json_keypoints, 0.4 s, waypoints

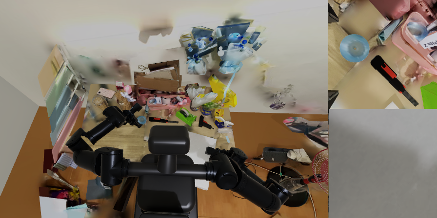R 175 -332 2, 6 25 -97, 97 -25 -1, 107. L 431 233 93, 30 -33 -90, -75 -66 0, 106. Camera -130 -4 1318, 48 3 -88, 4 -100 -2
{"right": {"points": [168.3, -361.4, 117.8, 114.0, -315.6, 2.2, 236.5, -347.7, 1.3]}, "left": {"points": [395.7, 272.6, 200.3, 384.4, 191.3, 92.6, 478.4, 274.5, 93.1]}}

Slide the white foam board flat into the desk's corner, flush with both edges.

{"right": {"points": [213.9, -285.7, 118.8, 155.9, -242.1, 4.2, 281.2, -260.0, 3.9]}, "left": {"points": [395.8, 272.6, 200.2, 383.9, 190.9, 92.6, 478.7, 274.9, 92.9]}}
